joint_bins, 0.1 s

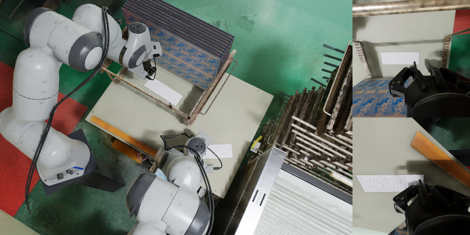R joints 28 59 5 -111 -4 174 -30, 470 65 16, 3 10 -99, -90 44 2, 8. L joints 26 38 1 -125 -5 160 4, 458 523 121, -6 -3 -100, -45 89 0, 39. Camera 296 -133 1354, 14 28 -95, 88 -48 -1

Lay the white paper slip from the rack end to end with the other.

128 124 128 125 128 127 128 0 129 137 128 137 128 128 129 112
